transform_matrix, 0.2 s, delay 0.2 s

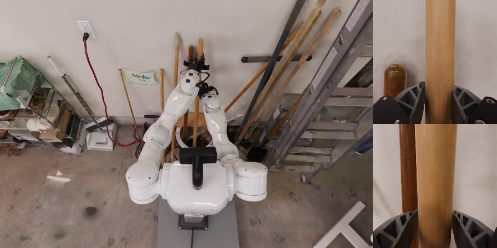R 712 -37 849, 92 33 -21, 32 -94 -9, 36. L 752 -54 1058, 95 -31 -2, -31 -95 4, 26. Camera -193 32 2014, 46 0 -89, -2 -100 -1
right matrix: 0.225 0.317 0.921 0.712 -0.014 -0.945 0.328 -0.037 0.974 -0.086 -0.208 0.849; gripper: 0.036
left matrix: 0.035 -0.309 0.950 0.752 0.027 -0.950 -0.310 -0.054 0.999 0.037 -0.025 1.058; gripper: 0.026

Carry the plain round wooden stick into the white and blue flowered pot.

right matrix: 0.226 0.317 0.921 0.712 -0.013 -0.945 0.328 -0.037 0.974 -0.086 -0.210 0.842; gripper: 0.000
left matrix: 0.039 -0.312 0.949 0.752 0.028 -0.949 -0.313 -0.054 0.999 0.038 -0.029 1.052; gripper: 0.000
